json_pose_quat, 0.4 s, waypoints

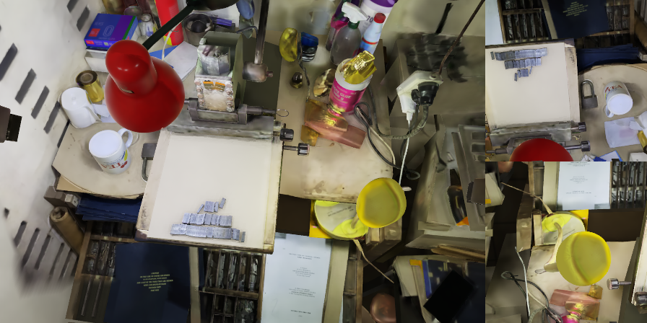R 367 -271 492, 46 10 -88, 1 99 11, 46. L 313 255 623, 43 -2 -90, 6 100 0, 48. Camera 171 5 877, 46 6 -88, 13 -99 0
{"right": {"position": [0.367, -0.271, 0.492], "rotation": [0.236, 0.017, 0.970, 0.055], "gripper": 0.046}, "left": {"position": [0.313, 0.255, 0.623], "rotation": [0.221, 0.031, 0.975, -0.005], "gripper": 0.048}}

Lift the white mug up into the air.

{"right": {"position": [0.357, -0.174, 0.437], "rotation": [0.202, 0.056, 0.970, 0.124], "gripper": 0.045}, "left": {"position": [0.404, 0.344, 0.524], "rotation": [0.164, 0.089, 0.983, -0.001]}}
